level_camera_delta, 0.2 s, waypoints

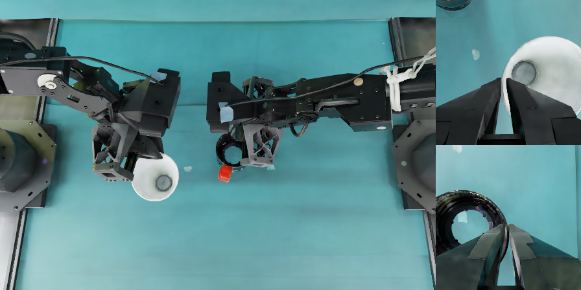R 24 573 186, -45 89 8, 4 -7 100, 2. L -106 492 122, 41 88 -25, -15 -20 -97, 2. Camera 680, -2 96 27, 100 2 0

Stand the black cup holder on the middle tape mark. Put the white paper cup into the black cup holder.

R491533495501498500498 L497508503500498503499
